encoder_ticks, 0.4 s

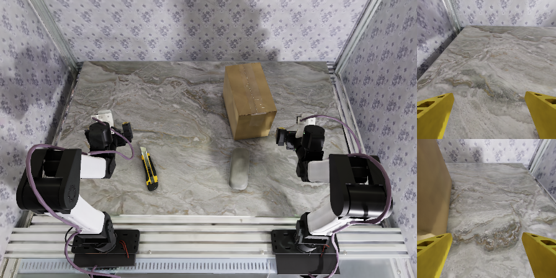R joints -2 88 20 39 1 -1, 370 -322 72, 88 -5 -48, -5 -100 2, 93. L joints -1 90 22 41 -11 -3, 379 342 77, 87 21 -45, 21 -98 -3, 93. Camera -164 -9 923, 51 0 -86, 0 -100 0
2020,3047,2278,2491,2055,2039,93,2039,3075,2298,2517,1924,2010,93

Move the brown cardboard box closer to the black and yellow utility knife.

1912,3043,2427,2321,1814,1914,83,1936,3007,2363,2382,1962,2024,93
